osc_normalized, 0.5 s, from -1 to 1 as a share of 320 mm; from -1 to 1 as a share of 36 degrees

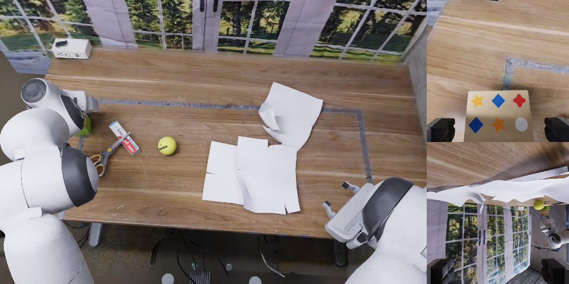R 393 -365 131, 71 71 0, -71 71 0, 78. L 650 509 111, 33 6 -94, 17 -99 0, 78. Camera 68 -6 1128, 44 2 -90, 6 -100 0

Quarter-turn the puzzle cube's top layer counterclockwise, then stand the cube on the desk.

[0.000, 0.000, 0.000, 0.000, 0.000, 0.000, -1.00, 0.001, 0.001, 0.001, 0.000, 0.003, 0.004, -0.82]
